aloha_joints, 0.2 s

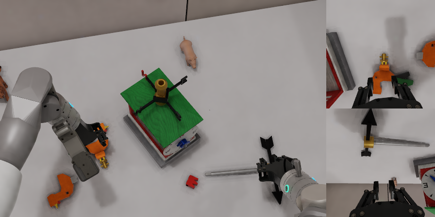R joints 87 64 -124 -120 -72 -6 46, 416 -237 122, 59 4 -81, -13 99 -5, 20. L joints -74 20 96 -37 9 -55 -61, 526 152 76, -11 -24 -96, -30 93 -20, 37. Camera 183 39 1065, 39 -6 -92, -15 -99 0
[-1.297, 0.343, 1.674, -0.645, 0.153, -0.965, -1.060, 0.51, 1.513, 1.123, -2.164, -2.096, -1.265, -0.102, 0.809, 0.28]

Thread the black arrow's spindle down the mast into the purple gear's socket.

[-1.297, 0.343, 1.674, -0.645, 0.153, -0.965, -1.060, 0.52, 1.402, 1.105, -2.193, -2.084, -1.253, 0.067, 0.908, 0.27]
